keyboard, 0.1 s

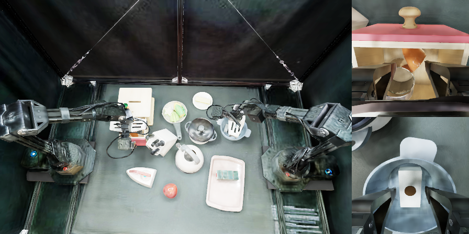R 257 989 374, 0 100 0, 31 0 95, 47. L -198 955 354, 4 100 2, -100 4 -1, 42. Camera 1015, -1 91 40, 100 1 0

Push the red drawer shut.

-
